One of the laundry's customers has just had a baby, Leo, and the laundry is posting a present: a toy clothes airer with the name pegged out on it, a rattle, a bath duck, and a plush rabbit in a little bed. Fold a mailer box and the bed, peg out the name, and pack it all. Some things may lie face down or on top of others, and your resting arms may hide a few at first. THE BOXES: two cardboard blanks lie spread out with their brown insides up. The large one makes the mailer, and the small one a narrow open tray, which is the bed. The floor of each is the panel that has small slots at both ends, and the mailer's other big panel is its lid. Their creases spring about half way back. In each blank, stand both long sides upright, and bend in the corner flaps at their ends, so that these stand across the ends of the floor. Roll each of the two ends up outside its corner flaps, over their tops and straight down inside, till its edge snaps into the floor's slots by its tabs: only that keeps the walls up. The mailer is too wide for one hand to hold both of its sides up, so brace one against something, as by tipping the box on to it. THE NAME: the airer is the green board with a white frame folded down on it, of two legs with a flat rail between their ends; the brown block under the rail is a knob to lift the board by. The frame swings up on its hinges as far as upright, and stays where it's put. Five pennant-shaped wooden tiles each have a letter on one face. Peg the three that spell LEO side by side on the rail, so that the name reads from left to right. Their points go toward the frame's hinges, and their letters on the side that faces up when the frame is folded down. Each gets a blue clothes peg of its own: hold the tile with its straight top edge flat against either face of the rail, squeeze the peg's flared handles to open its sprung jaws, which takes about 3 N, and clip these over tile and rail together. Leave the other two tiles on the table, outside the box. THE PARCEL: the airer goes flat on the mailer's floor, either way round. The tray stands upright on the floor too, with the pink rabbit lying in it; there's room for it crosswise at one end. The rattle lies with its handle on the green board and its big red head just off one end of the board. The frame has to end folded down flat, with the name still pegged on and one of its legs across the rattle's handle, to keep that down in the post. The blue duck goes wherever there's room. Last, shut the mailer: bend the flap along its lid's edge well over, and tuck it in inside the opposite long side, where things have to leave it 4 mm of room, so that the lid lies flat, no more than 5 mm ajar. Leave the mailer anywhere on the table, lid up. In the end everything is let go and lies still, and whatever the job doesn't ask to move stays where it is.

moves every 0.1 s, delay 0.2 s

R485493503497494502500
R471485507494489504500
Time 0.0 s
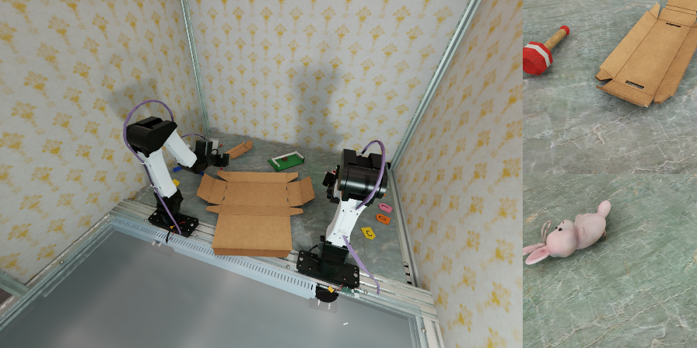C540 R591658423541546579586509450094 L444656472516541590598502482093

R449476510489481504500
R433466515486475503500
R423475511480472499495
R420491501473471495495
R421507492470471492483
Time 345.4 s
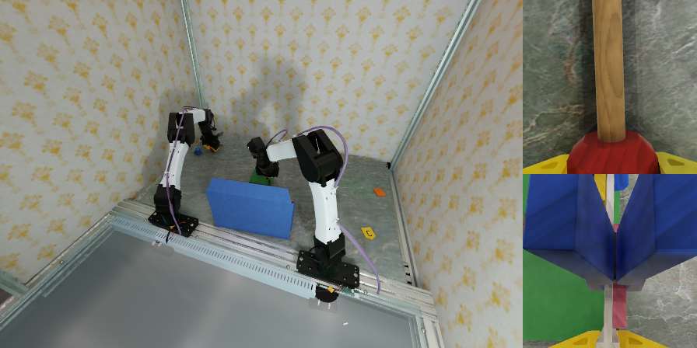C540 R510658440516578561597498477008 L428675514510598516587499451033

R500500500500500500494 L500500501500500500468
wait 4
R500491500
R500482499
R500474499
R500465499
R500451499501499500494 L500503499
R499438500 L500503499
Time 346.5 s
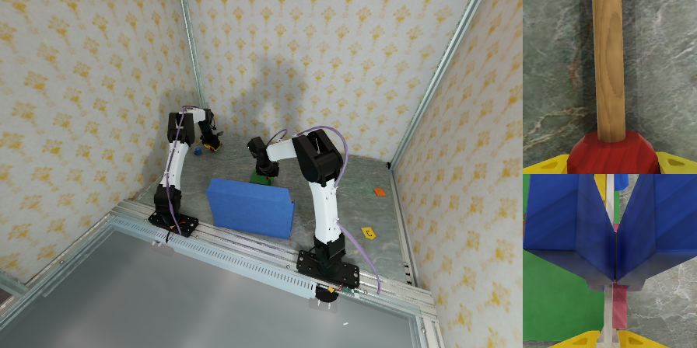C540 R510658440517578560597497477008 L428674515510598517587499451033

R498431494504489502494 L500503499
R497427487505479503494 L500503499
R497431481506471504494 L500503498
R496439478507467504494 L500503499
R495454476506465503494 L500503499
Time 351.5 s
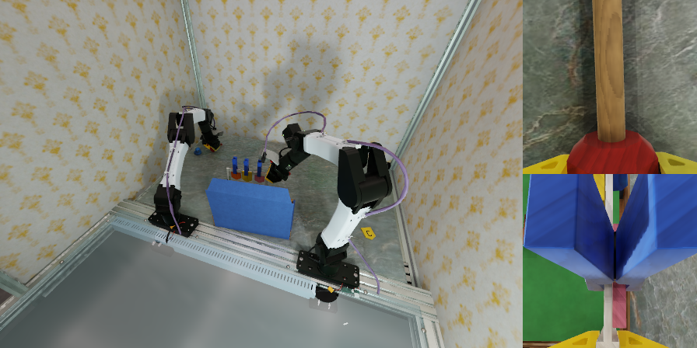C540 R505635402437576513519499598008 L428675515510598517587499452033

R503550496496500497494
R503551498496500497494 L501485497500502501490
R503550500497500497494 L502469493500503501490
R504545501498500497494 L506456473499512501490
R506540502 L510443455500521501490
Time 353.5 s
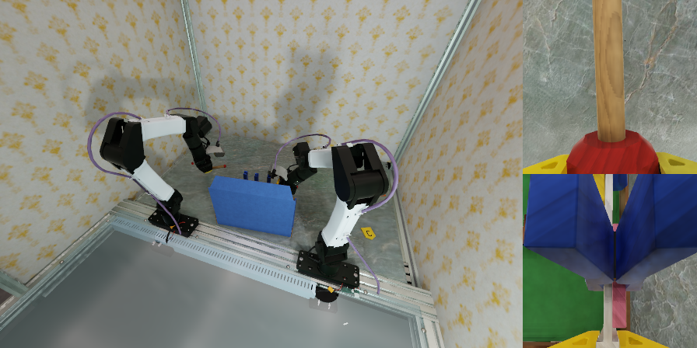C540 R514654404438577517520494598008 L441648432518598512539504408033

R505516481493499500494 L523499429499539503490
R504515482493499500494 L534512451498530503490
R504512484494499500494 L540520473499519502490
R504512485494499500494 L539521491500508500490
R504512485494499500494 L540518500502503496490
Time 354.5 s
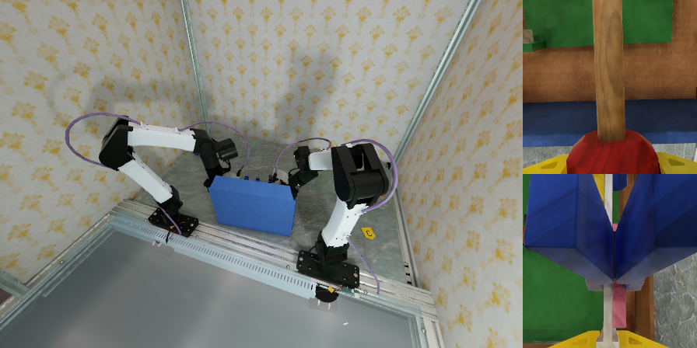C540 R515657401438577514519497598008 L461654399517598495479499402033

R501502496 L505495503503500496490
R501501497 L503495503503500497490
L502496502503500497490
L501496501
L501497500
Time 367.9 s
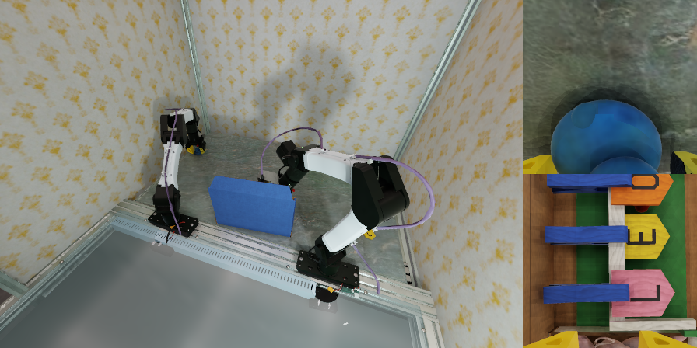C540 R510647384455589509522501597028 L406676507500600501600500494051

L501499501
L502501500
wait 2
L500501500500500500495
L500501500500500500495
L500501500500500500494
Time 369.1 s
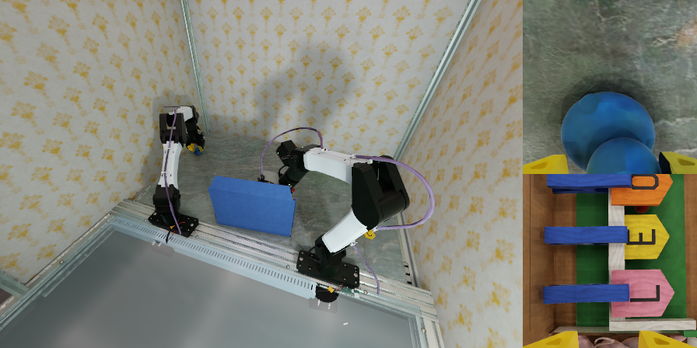C540 R510647385455589509522501598028 L406673508500600504600500494040

L500501500500500500494
L500501500500500500494
L500501500500500500494
L500501500500500500494
L500501500499500500494
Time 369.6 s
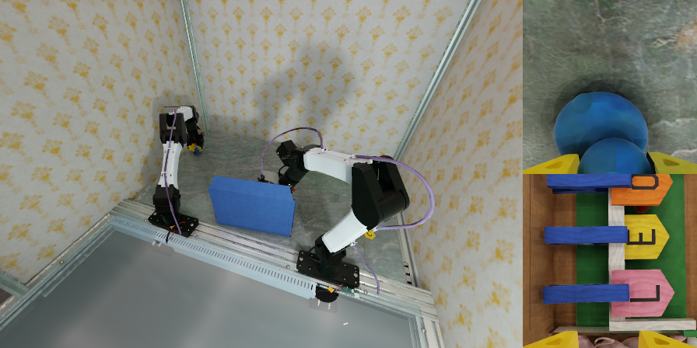C540 R510647385455589509522501598028 L406673508500600504600500494028

L500501500499500500494
L500501500499500500494
L500503498499500500495
L500504497498500500495
L500504497498500500507
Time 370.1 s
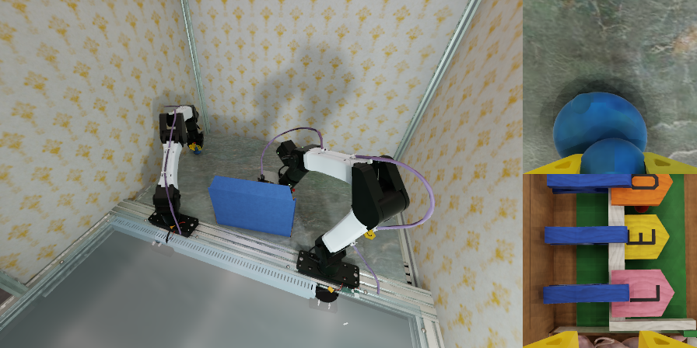C540 R510647385455589509522501597028 L406672509500600506600500494023

L500504497
L500504497
L500504497
L500504497
L500504497
L500504497
L500504498
L500504498
L500504498
L500503498
L500503498
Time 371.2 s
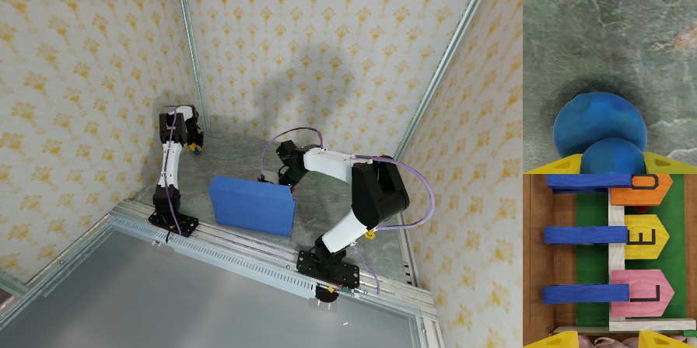C540 R510647385455589509522501597028 L406672509500600505600500494023

L500503498
L500503498
L500503499
L500503498
L500503499
L500503499
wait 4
R500486508497505501500 L502485498500501500500
R499472516493510503500 L504470496500503500500
R497452522489518504500 L519458480500512498500
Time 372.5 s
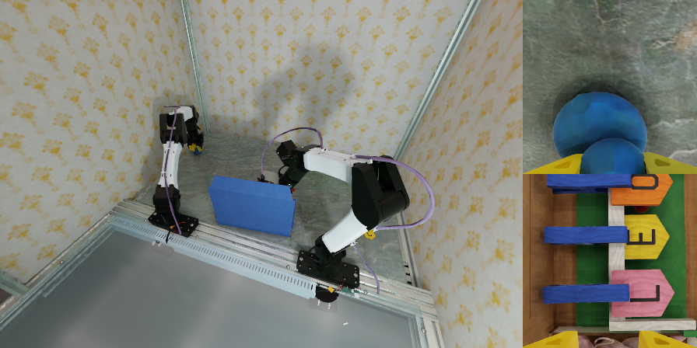C540 R510646385454588510522501597028 L406673508500600504600500494023

R498447519482523503500 L533449468502522497500
R494445502481526502500 L545448449502529495500
R491446487482528500500 L550439450508532493500
R488454465486529498500 L548441453513531492500
R485461453491530495500 L544450454514530491500
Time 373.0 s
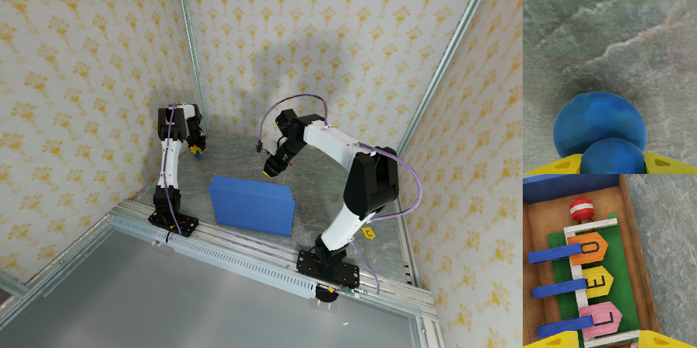C540 R505619397450584521543503590028 L414666492502600492597496475023

R489475442496534495500 L542461451512529492500
R494479439503538497500 L543466450511528492500
R499500442509542499495 L546466450510528491500
R499518450513546501495 L547465449509528491500
R499546467516546500500 L548464448508528490500
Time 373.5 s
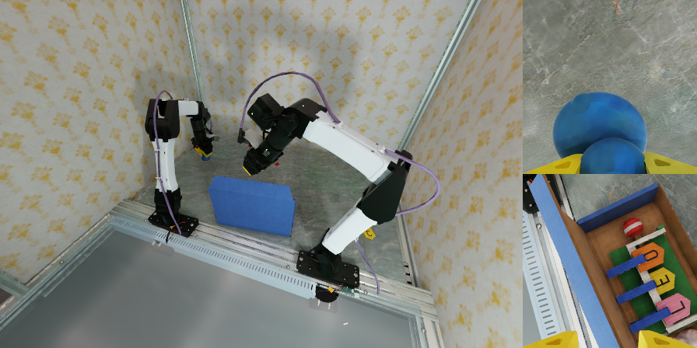C540 R492602376454584528561507579028 L429655468506600493582491444023

R497562482520545499500 L547465444506529490500
R496571496524542501500 L546466439503530491500
R493572501526538505500 L543467434500530492500
R494566506526532510500 L539471430498531492500
R495559509525528514500 L535476426496531493500
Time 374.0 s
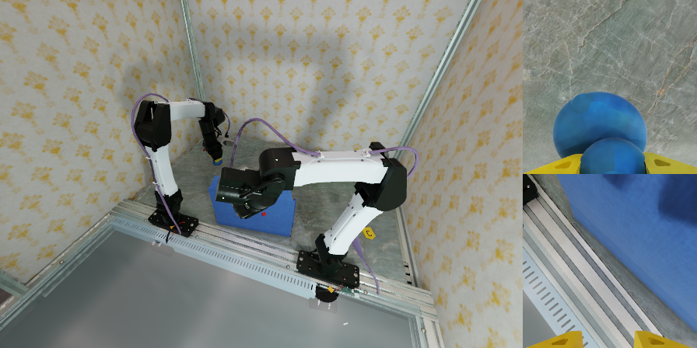C540 R488621351474577558587493549024 L450645444511599493549489414023

R499547512522523514500 L528486422496532493500
R502538512519518513500 L524495420495532494500
R505522512515511509500 L515505426495530494500
R506510511512506504500 L511511435496527493500
R507503510510503500500 L506512451498520492500
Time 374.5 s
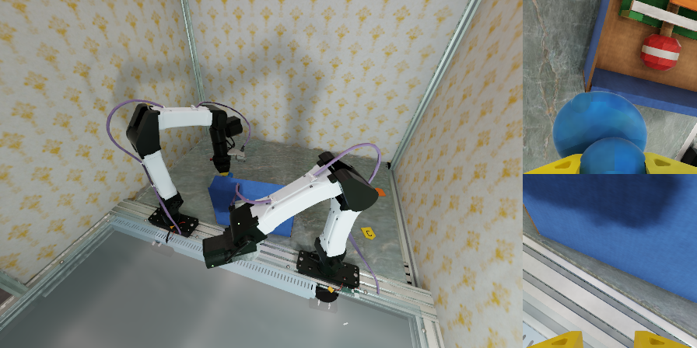C540 R485643350485562577598498520024 L463643414508598482506482402023

R508503509510501497500 L508510464499516490500
R509504509509501494500 L511501482501509489500
R510505509509500493500 L512495493501504489500
R509504508508500493500 L512491498502502489500
R508502506506500494500 L510490498501501490500
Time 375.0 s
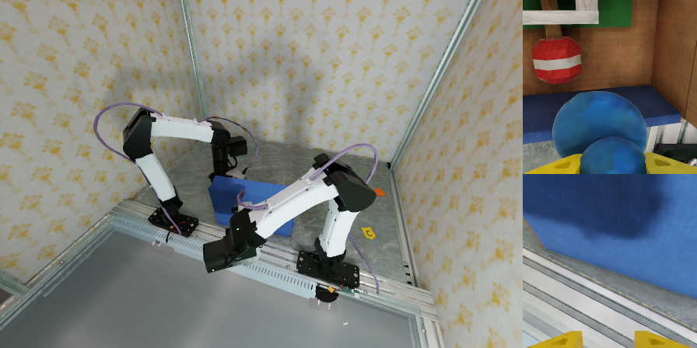C540 R484644351484558580599505516024 L463650396501597475482476405023

R505500504504500496500 L508490498501501491500
R505499503502500496500 L507490498501501492500
R505500502501500497500 L506492498501501493500
R504501501 L504495498500501496500
R503501500 L503499499
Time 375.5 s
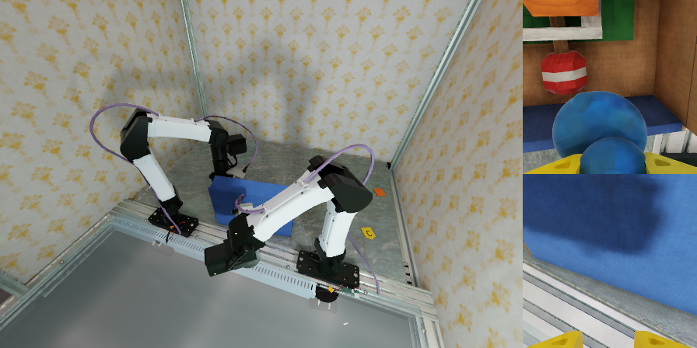C540 R485644353486553583599500516024 L464649397506597477480478404023

hold
hold
hold
hold
L500510495500501504500
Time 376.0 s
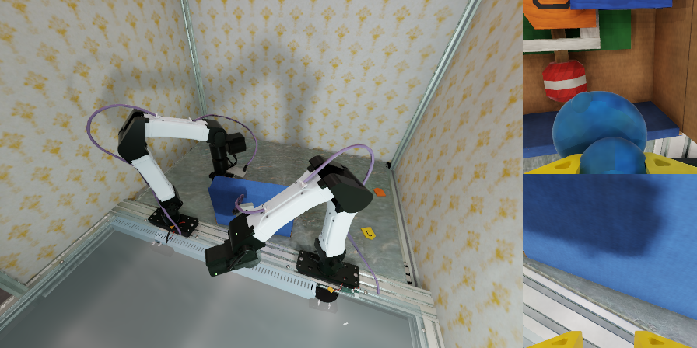C540 R486645353487553584599498516024 L465648396509597477479479405023

L500520490500502508500
L499529487500502512500
L498534489500501515500
L498524497502498512500
L498514503503497507500
L498512505504497504500
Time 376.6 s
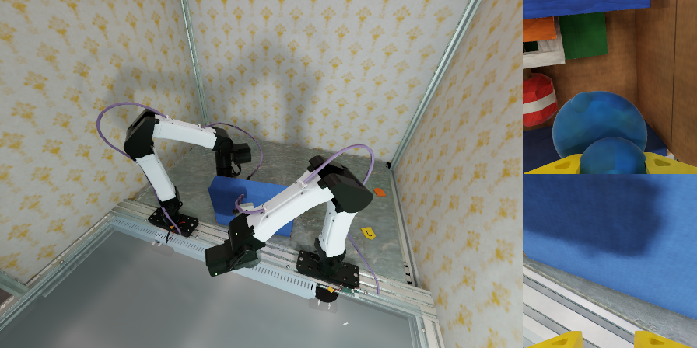C540 R486645353487553584599498516024 L466655390499596473475474407023

L496517503504497504500
L495521501504497504500
L495523501504497504500
L497522502504497504500
L498520503503498503500
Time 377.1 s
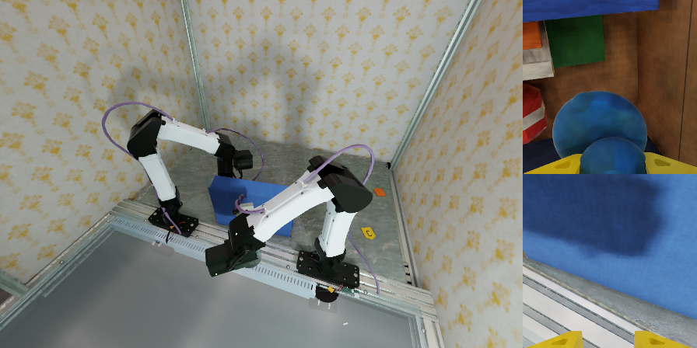C540 R486645353487553584599498516024 L466660389497596473476473407023

L499518504503498503500
L498513505503498503500
L498512504503498504500
L497512503503498504500
L496514502503498504500
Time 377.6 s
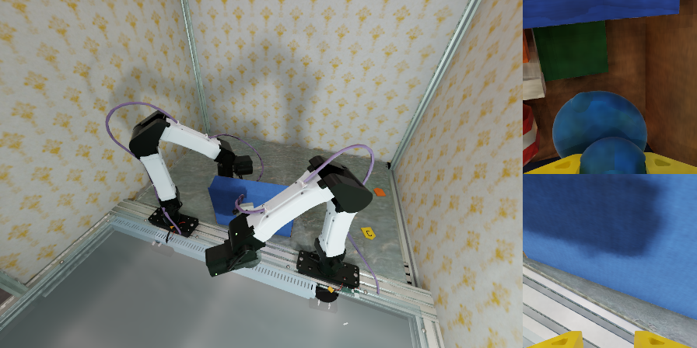C540 R486645353487553584599498516024 L466665388498596474476474407023

L495515502503497504500
L495513503503497504500
L496509504503497504500
L497507504503498504500
L496506504503498504500
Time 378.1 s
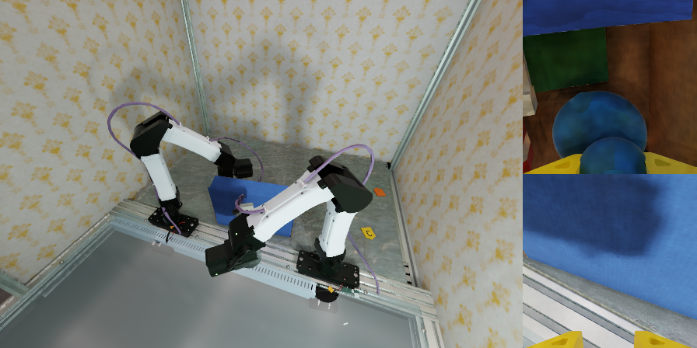C540 R486645353487553584599498516024 L466668387498597474476474406023

L496506504503498505500
L495506505503498505500
L496505504502498504500
L497502503502499502500
L498500502
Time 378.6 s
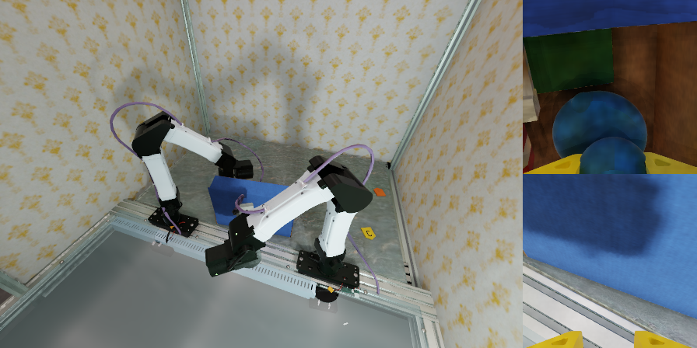C540 R487645353487553584599498516024 L465670388496597475477475406023

L498500501
hold
hold
hold
L499500500499500500514
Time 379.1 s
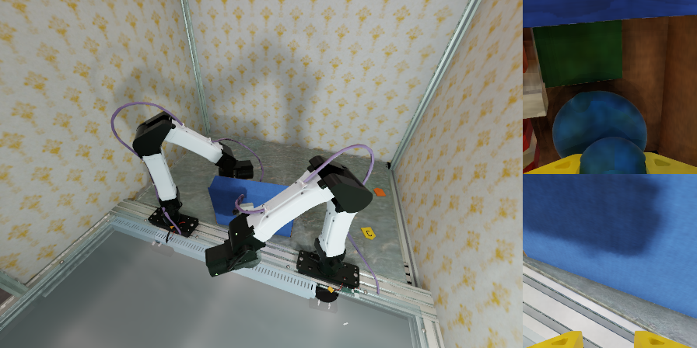C540 R487645353487553584599498516024 L465670388495597477478476405023

L499500500499500500514
L500499500500500500509
hold
hold
hold
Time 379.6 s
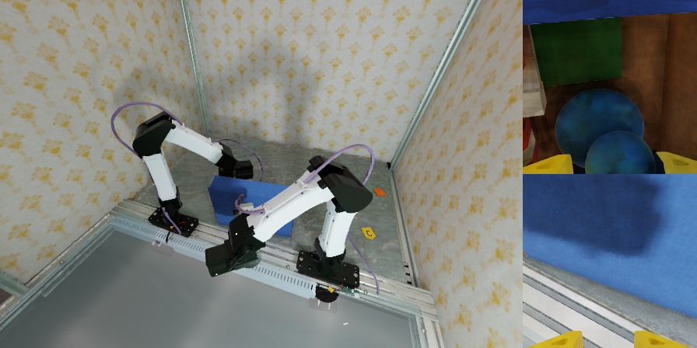C540 R487645353487553584599498516024 L465670388495597477478476405036

L501488503
L501477505
L502466507
L505458510
L504455511
L501455510
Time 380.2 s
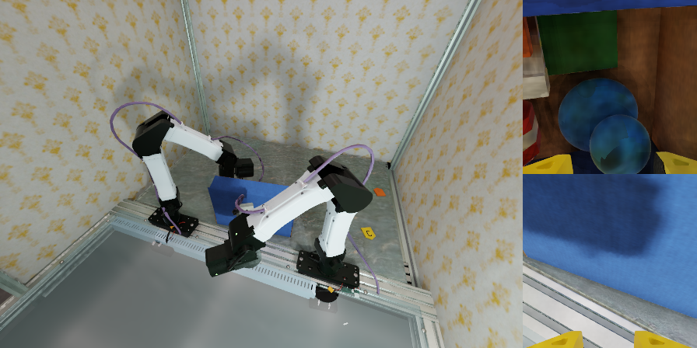C540 R487645353487553584599498516024 L465666389494597476479475405037

L502457512500501498500
L506458515500501497500
L515462521500500492500
L523467524500500489500
L528472526499499488500
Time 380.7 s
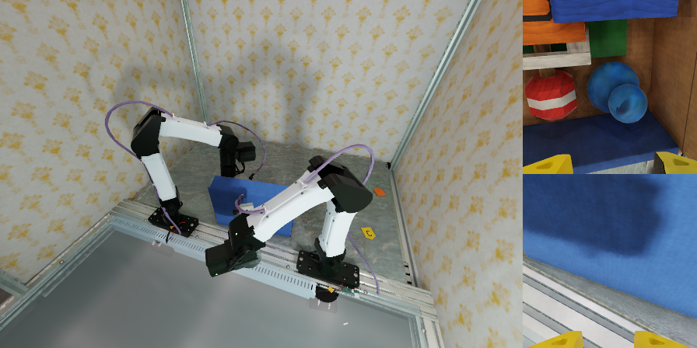C540 R487645353487553584599498516024 L469652394498597477480477405037

L522482516498500491500
L525484516497501490500
L528483518497501488500
L537478525497500484500
L531481519497500486500
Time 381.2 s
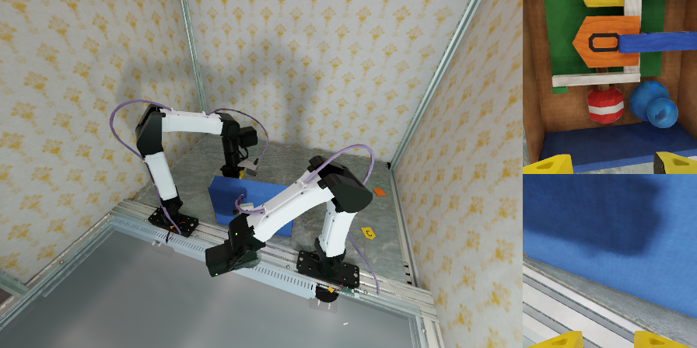C540 R487645353487553584599498516024 L476644403509597479480481404037

R501498507500501500500 L532481519497501485500
R502496514500502500500 L536480522498501484500
R502495519500504500500 L543477529498500481500
R502495516 L535481523499500484500
R502493519500503501500 L536480522499500483500
